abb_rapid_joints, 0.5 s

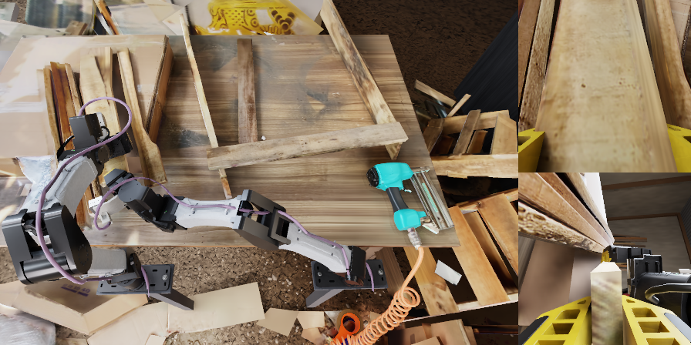R joints 75 149 121 21 25 -85, 247 361 184, 64 77 -10, 10 5 99, 19. L joints 11 78 52 -18 -8 -7, 371 405 170, 67 27 -69, 37 -93 0, 77. Camera -162 -50 903, 50 0 -87, -2 -100 -1
T_ROB_R: MoveAbsJ [75.2,148.7,121.3,20.6,25.1,-84.6], vmax, fine, tool0;
T_ROB_R: g_MoveTo 19.0;
T_ROB_L: MoveAbsJ [11.1,77.8,52.0,-18.1,-7.6,-7.1], vmax, fine, tool0;
T_ROB_L: g_MoveTo 77.5;

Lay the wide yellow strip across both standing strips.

T_ROB_R: MoveAbsJ [75.3,148.8,119.0,27.0,25.0,-88.3], vmax, fine, tool0;
T_ROB_R: g_MoveTo 0.0;
T_ROB_L: MoveAbsJ [10.9,74.9,51.0,-16.0,-8.7,-7.1], vmax, fine, tool0;
T_ROB_L: g_MoveTo 36.0;
